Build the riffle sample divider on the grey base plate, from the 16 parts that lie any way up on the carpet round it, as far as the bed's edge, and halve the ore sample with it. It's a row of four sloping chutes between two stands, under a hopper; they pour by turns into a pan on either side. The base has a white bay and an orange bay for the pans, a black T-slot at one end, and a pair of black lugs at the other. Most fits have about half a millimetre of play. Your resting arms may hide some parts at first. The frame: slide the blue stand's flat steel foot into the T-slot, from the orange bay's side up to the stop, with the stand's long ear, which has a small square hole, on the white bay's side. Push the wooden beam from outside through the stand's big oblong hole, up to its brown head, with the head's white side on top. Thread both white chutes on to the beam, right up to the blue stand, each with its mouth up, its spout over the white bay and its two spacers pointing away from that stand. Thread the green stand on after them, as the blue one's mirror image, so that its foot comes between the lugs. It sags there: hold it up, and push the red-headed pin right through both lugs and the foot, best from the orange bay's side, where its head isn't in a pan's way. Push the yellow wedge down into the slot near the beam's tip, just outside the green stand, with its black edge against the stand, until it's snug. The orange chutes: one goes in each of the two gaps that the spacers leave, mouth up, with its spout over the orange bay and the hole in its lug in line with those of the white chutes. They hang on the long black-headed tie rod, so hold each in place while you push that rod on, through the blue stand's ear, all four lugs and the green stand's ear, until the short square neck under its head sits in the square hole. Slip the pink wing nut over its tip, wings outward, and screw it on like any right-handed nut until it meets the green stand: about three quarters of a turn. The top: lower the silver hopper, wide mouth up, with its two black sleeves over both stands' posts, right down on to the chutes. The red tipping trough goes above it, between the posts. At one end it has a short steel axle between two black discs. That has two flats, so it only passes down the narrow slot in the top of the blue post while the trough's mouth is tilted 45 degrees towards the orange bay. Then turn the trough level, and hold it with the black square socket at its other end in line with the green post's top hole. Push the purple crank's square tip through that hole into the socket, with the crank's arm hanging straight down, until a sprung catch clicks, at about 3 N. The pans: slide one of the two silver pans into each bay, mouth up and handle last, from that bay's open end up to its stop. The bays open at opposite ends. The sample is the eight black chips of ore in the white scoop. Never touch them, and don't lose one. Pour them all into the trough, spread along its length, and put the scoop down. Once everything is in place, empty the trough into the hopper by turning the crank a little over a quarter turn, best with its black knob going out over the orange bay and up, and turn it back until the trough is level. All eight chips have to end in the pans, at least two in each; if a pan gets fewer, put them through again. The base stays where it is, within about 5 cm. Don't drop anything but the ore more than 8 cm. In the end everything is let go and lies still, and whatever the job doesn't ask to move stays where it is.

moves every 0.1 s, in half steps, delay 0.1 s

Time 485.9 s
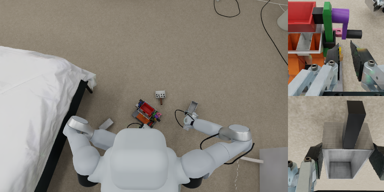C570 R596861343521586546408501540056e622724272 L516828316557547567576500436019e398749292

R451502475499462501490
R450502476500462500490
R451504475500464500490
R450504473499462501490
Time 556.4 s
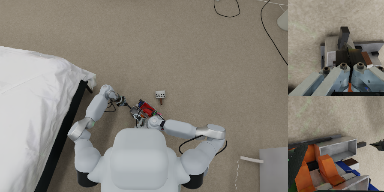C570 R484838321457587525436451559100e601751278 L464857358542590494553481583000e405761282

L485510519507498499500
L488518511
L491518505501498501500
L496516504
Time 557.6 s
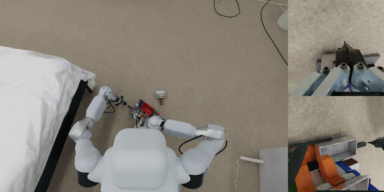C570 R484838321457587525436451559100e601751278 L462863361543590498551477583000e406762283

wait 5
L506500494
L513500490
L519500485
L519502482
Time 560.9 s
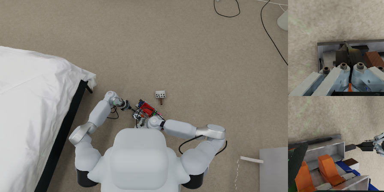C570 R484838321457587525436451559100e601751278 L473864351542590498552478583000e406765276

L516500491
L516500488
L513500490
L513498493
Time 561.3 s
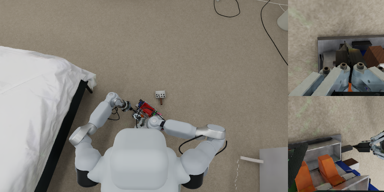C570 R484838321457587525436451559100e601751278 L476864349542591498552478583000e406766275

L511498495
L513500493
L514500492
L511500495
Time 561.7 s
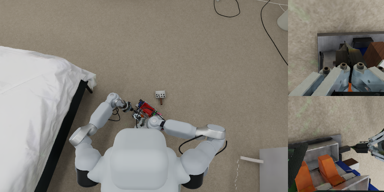C570 R484838321457587525436451559100e601750278 L477864348542591498551478583000e406766274

L507498499
L504498499
L504498499
L504500499
L504500499
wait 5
R514474503501498501500 L497496503
R525446506501496501500 L490494507
R532430514504494502500 L486490511
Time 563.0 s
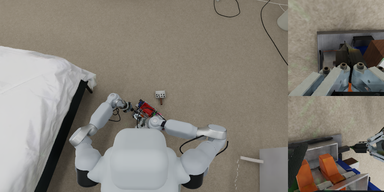C570 R487834321457587524435452559100e604748277 L478863348543590498552477583000e406766274

R517452512506496503500 L486494511
R529442511506494503500 L471470513
R545418510506490503500 L454444516
R559420521508490503500 L464456520
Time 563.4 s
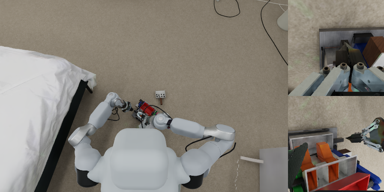C570 R494821323454585524433449554100e612740274 L474858348543590496552478583000e404765274

R556442518508490503500e551450460 L485482517e499502496
R560454517508490503500e546452456 L494496506e507506496
R534472509506494503500 L491498505
R542486510504494502500 L488498508
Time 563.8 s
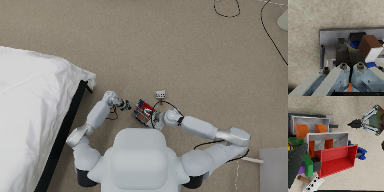C570 R505812326451583526431445547100e621729267 L473856349543590497552478583000e402765273

R555488511507488504500 L488498508
R577488523508490503500 L491498505
R549494517506496500500 L494500503
R549500520506496500500
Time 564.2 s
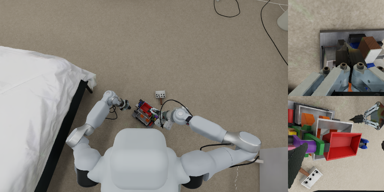C570 R515811328447581525429442539100e627721261 L472856350543590498552477583000e402765273

R558500517507490504500
R583508526510490502500
R552506517506494500500
R548514518503496500500
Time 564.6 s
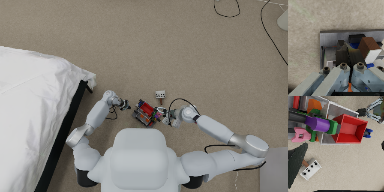C570 R526811331443579525428438531100e630716256 L472856350543590498552477583000e402765273

R552518525506490503500
R575528536507492502500
R550518524e502504490
R538530525503498500500e496516501
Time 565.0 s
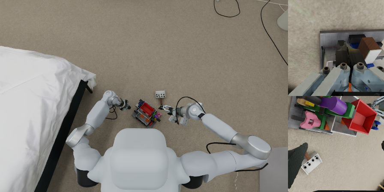C570 R535814336440576524427435524100e630715256 L472856350543590498552477583000e402765273

R532540533504492502500
R544552544503494500500
R530532529
R520534530503500500500
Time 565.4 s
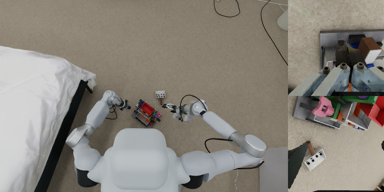C570 R541822342438575523427434519100e628720258 L472856350543590498552477583000e402765273

R513546537504496502500
R519560543
R516538529
R513536531500498500500
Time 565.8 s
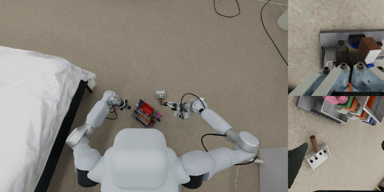C570 R543831348437574523427433517100e624726264 L472856350543590498552477583000e402765273

R510548540e475522543
R514560547503498500500e469526552
R516540529
R516540529
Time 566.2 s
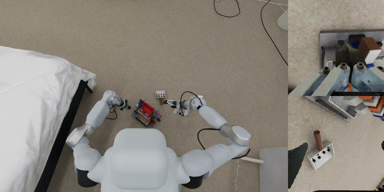C570 R544840355436573522427433514100e619731271 L472856350543590498552477583000e402765273

R512548539503498500500
R512554541
R515540530e472510540
R513532526e475502540
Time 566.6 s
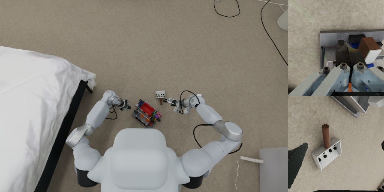C570 R545849362435573523428432512100e613736277 L472856350543590498552477583000e402765273

R512530524501498499500
R511528523
R512524519
R509518516
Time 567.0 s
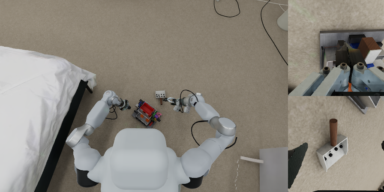C570 R546854366435573522428432511100e608737283 L472856350543590498552477583000e402765273

R507514513e482498525
R505512511500498500500e484496526
R508512512
R508514512
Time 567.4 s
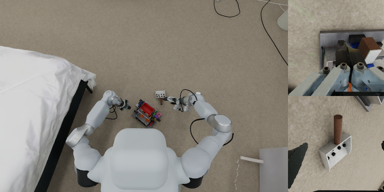C570 R547857368435572522428432510100e604738287 L472856350543590498552477583000e402765273

R507512510
R504506507
R504502502
Re500490508
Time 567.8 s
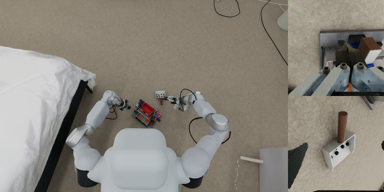C570 R547858369435573522428432511100e602739289 L472856350543590498552477583000e402765273

Re500490508
hold
hold
hold
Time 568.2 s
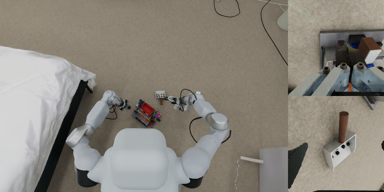C570 R548858369435573522427432510100e602739289 L472856350543590498552477583000e402765273

hold
hold
hold
hold
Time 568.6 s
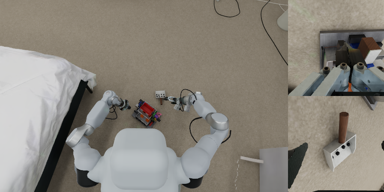C570 R548858369435573522427432511100e602738290 L472856350543590498552477583000e402765273

hold
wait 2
R496504501501500501460
R491508503501500501460
R491514503501500499460
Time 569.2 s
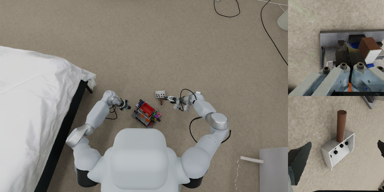C570 R546858370434572523428431510072e602739290 L472856350543590498552477583000e402765273

R493516498500500497461
R494516497499500499473
R494516500499500499485e485502514
R494518500e484500515
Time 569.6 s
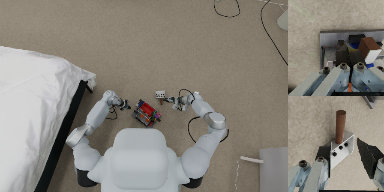C570 R544860370434572523428431510034e599740291 L472856350543590498552477583000e402765273

R493516501
R484522507
R479528509
R477532505
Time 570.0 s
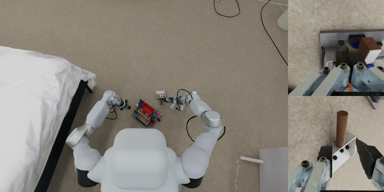C570 R540864372435572523428431509034e595742294 L472856350543590498552477583000e402765273

R492524500
R497520500
R497520500
R490518498
